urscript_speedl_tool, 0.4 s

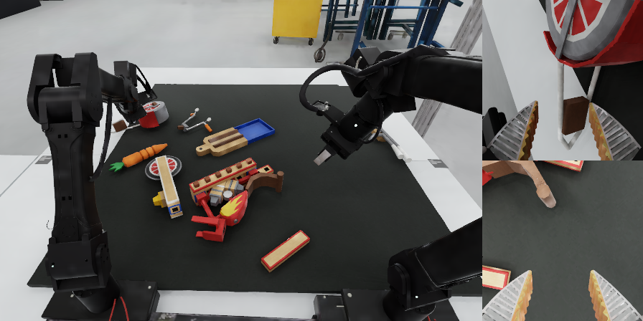R 187 378 454, -31 91 27, 67 0 74, 39. L -396 464 805, -37 63 68, 53 75 -41, 36. Camera 566, -1 66 76, 100 1 0

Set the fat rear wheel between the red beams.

speedl(in_tool([0.000, -0.002, 0.000, 0.00, 0.01, 0.00]), a=5) # right
rq_move(148) # right
speedl(in_tool([0.000, 0.000, 0.000, 0.00, 0.00, 0.00]), a=5) # left
rq_move(157) # left
